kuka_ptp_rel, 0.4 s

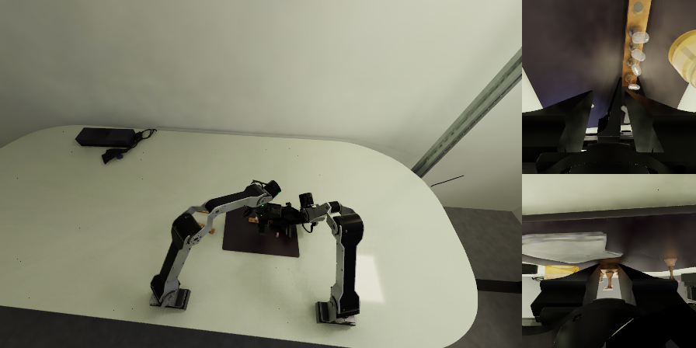R joints 14 125 57 3 -56 -62, 335 -59 14, 2 85 -52, -100 2 1, 20. L joints -43 124 92 -47 10 47, 306 -40 60, 2 -26 -97, 100 -2 2, 36. Camera -104 -19 905, 63 3 -78, 8 -100 3

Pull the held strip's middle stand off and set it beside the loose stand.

R: GRIP(0.0)
L: PTP_REL {A1 4.28, A2 2.43, A3 -0.32, A4 1.75, A5 0.73, A6 4.40}
L: GRIP(36.5)
